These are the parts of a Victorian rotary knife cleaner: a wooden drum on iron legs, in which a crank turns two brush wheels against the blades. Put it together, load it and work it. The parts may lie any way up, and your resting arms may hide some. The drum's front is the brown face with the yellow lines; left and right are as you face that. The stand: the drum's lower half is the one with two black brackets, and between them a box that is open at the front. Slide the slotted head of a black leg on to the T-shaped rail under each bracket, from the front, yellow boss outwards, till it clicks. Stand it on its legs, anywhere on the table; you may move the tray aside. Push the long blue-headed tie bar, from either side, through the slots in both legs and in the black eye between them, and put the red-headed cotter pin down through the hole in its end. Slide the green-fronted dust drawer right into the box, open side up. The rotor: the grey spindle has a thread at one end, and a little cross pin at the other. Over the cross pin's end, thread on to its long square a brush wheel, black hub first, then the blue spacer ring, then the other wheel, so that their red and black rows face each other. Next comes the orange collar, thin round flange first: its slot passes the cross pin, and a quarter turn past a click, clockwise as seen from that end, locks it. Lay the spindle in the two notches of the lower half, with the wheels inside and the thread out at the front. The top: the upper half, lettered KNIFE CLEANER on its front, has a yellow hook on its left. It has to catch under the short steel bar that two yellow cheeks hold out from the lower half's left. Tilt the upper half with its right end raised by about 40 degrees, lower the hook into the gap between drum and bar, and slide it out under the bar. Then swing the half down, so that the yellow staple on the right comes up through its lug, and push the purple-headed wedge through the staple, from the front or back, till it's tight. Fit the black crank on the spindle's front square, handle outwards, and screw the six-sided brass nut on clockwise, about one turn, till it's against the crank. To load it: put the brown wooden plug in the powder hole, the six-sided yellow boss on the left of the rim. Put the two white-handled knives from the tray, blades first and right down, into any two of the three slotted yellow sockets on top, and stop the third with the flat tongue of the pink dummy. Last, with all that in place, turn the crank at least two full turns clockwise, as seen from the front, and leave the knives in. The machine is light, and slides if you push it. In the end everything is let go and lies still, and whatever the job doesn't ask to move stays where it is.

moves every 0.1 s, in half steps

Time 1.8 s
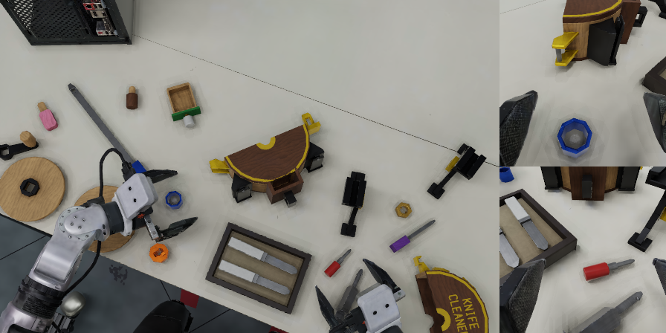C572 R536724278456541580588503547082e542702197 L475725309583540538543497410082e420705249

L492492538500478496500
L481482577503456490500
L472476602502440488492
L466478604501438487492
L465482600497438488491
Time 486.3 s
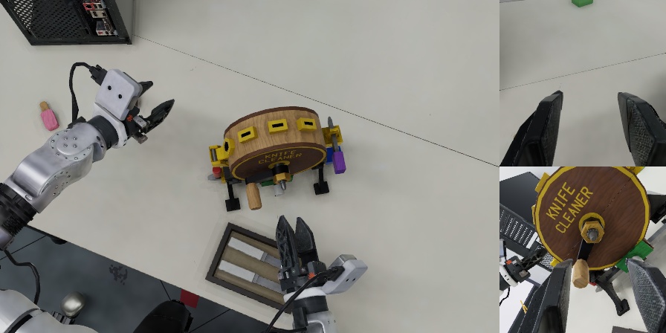C572 R516703296480501598559580511039e522713205 L466702345555542572580498440042e415673274

L419546524497436499500
L429558505494438500500
L438568490493438503500
L449578482493442505500e504558490
L456582477491444506500e513568490
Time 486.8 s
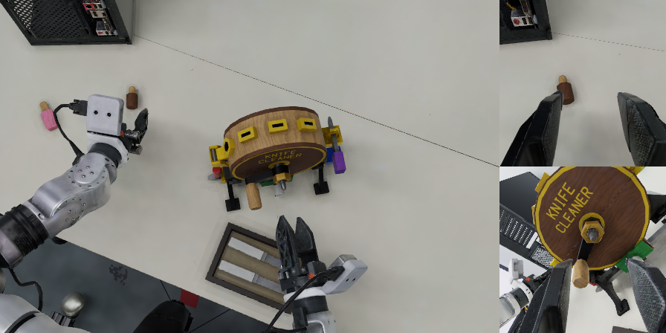C572 R516703296480501598559580511039e522713205 L452719344516549586599496484042e415680272

L465568495497460508500
L472548516501474508500
L477542529501486508500
L484538530501494508500
L489522520500498506500
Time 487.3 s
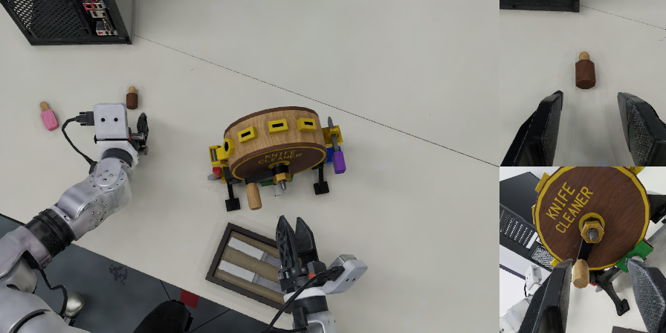C572 R516703296480501598559580511039e522713205 L449729347501550586600497501042e420690273

L492510507500500506500
L496502500500502506500
hold
hold
L498512516501500508500
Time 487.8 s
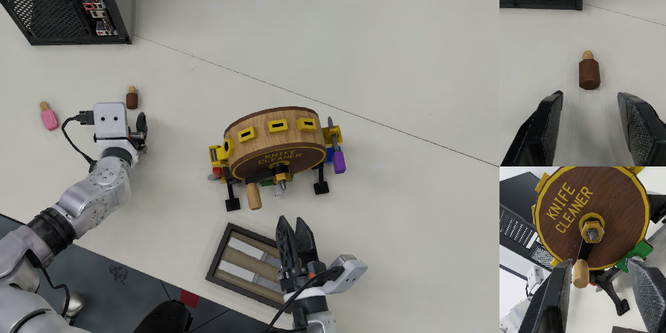C572 R516703296480501598559580511039e522713205 L449730348500550586600498501042e421691273

L501522534502498510500
L496528538501496508500
L490528530499498507500
L487522522
L495516519
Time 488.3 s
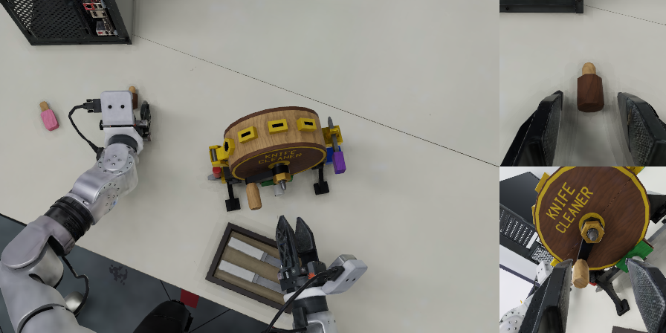C572 R516703296480501598559580511039e522713205 L448734355497550587600501502042e428693277

L497514514
L496512512
L499508507
L500504504
L503502501501502502460
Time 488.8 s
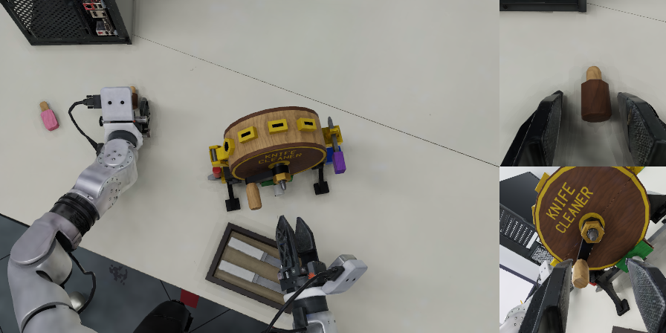C572 R516703296480501598559580511039e522713205 L448735357497550587600502503034e430694278

L504502499501502502460
L506502498500502500473
L506502498500502500481
L504502499498502501481
L504502499498502501481
hold
